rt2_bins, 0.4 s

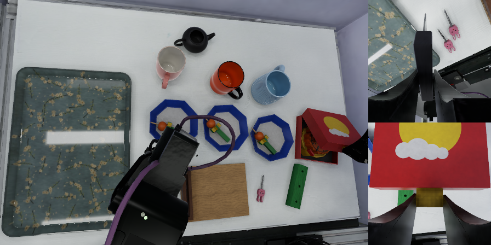R 306 -417 150, 38 -6 -92, -16 -99 0, 34. L 244 176 178, 14 -10 -98, -57 -82 1, 18. Camera 300 200 708, 15 -21 -97, -2 -98 21

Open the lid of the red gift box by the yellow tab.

0 128 128 128 128 129 129 181 128 128 128 128 128 128 255
